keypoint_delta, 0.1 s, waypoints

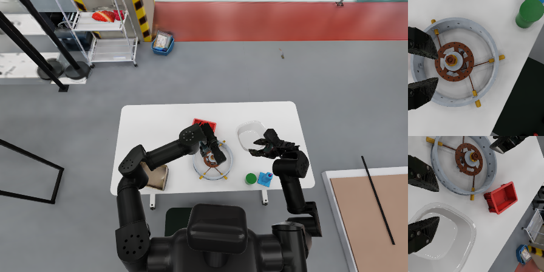R 280 1064 410, -50 77 40, 63 0 78, 45. L 46 1081 377, 5 100 0, -88 5 -47, 35. Camera 1227, 1 91 41, 100 -2 0

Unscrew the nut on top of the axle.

R500499500503500503498500496 L511502499496498505490501495
